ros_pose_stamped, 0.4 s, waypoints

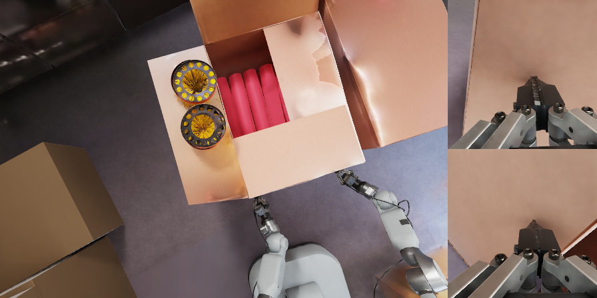R 592 -301 435, 72 48 -50, 66 -69 29, 0. L 569 134 426, 89 10 -45, 29 -87 39, 0. Camera 723 268 1794, 8 -2 -100, -24 -97 0
right_pose: {position: {x: 0.5923, y: -0.3008, z: 0.4353}, orientation: {x: -0.774, y: -0.390, z: -0.495, w: 0.061}}
right_gripper: {position: 0.0000}
left_pose: {position: {x: 0.5695, y: 0.1336, z: 0.4260}, orientation: {x: 0.818, y: 0.235, z: 0.517, w: 0.089}}
left_gripper: {position: 0.0000}

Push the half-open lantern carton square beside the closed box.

right_pose: {position: {x: 0.5849, y: -0.3027, z: 0.4292}, orientation: {x: -0.775, y: -0.390, z: -0.493, w: 0.061}}
left_pose: {position: {x: 0.5600, y: 0.1317, z: 0.4185}, orientation: {x: 0.819, y: 0.235, z: 0.517, w: 0.088}}
